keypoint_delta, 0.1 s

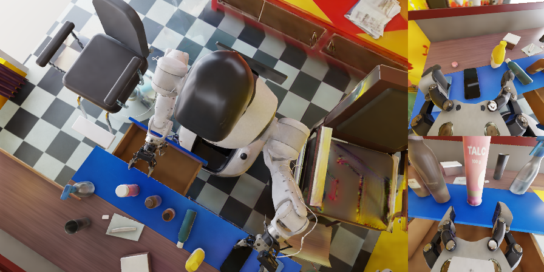R -303 1174 58, -40 7 -92, -92 -7 39, 89. L 160 1030 -284, -68 26 -69, -72 -1 70, 120. Camera 2112, 0 98 19, 100 0 0

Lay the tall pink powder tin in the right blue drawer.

R498500489501497498494504506
